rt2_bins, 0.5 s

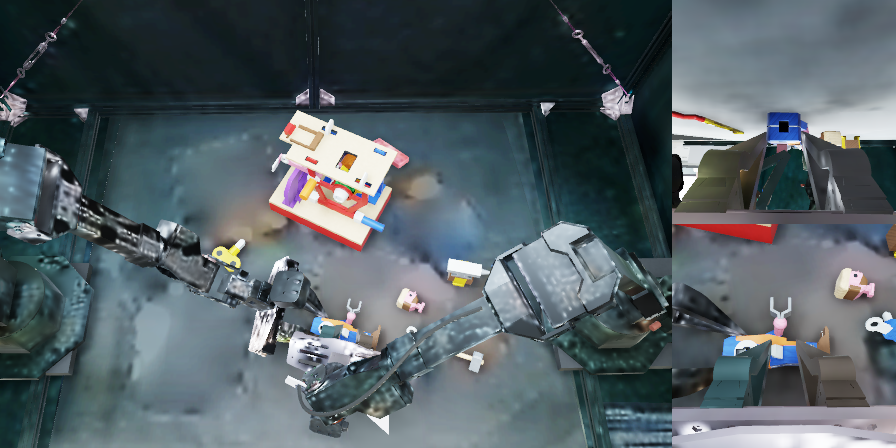R -39 -52 43, 62 -17 -77, -25 -97 1, 23. L -22 -4 28, -21 -82 -53, 97 -24 -1, 30. Camera -313 -21 961, 45 -1 -89, -1 -100 1

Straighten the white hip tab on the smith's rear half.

0 129 132 127 127 128 127 255 128 127 128 128 128 128 255
